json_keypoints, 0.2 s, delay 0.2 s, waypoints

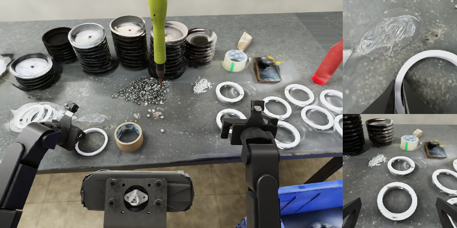R 449 -231 132, 94 -1 -33, 0 -100 3, 99. L 453 286 13, 56 -27 -78, -43 -90 0, 10. Camera 22 -28 665, 63 1 -78, 3 -100 0
{"right": {"points": [335.9, -230.3, 171.2, 449.2, -171.8, 130.0, 449.4, -290.9, 133.6]}, "left": {"points": [386.0, 318.7, 107.3, 446.9, 272.7, 13.4, 459.9, 299.8, 13.4]}}

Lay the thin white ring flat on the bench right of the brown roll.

{"left": {"points": [381.1, 317.5, 122.7, 443.5, 275.7, 28.4, 453.3, 296.5, 28.5]}}
